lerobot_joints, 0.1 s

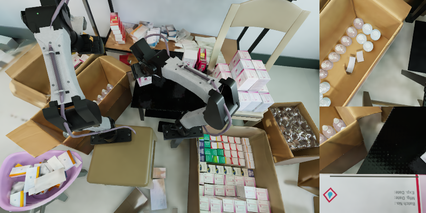R joints 41 72 60 -44 12 21, 266 3 189, 55 21 -81, 30 -95 -4, 59. L joints 12 77 99 -84 7 10, 278 222 315, 47 -2 -88, 0 -100 2, 94. Camera -202 -8 790, 41 -8 -91, -9 -99 4
{"right_j1.pos": 41.3, "right_j2.pos": 71.9, "right_j3.pos": 59.8, "right_j4.pos": -43.9, "right_j5.pos": 12.3, "right_j6.pos": 20.6, "right_grip.pos": 63, "left_j1.pos": 12.0, "left_j2.pos": 77.5, "left_j3.pos": 98.9, "left_j4.pos": -84.1, "left_j5.pos": 7.3, "left_j6.pos": 10.4, "left_grip.pos": 100}

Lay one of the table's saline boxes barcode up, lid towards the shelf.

{"right_j1.pos": 50.9, "right_j2.pos": 75.3, "right_j3.pos": 57.6, "right_j4.pos": -45.7, "right_j5.pos": 29.4, "right_j6.pos": 44.9, "right_grip.pos": 19, "left_j1.pos": 12.0, "left_j2.pos": 77.5, "left_j3.pos": 98.9, "left_j4.pos": -84.1, "left_j5.pos": 7.3, "left_j6.pos": 10.4, "left_grip.pos": 100}
